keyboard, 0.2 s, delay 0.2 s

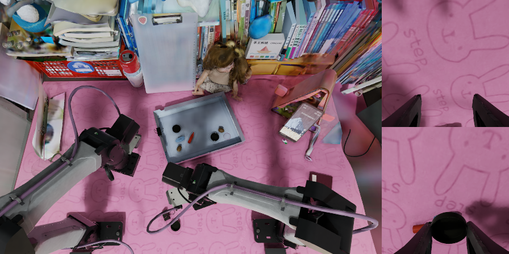R 28 761 71, 0 100 0, -32 0 95, 31. L -209 737 153, 0 100 0, 96 0 -27, 45. Camera 822, 0 93 37, 100 0 0

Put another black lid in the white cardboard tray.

R> d4 r5 w30 e3 x12 L> d15 f2 s19 q1
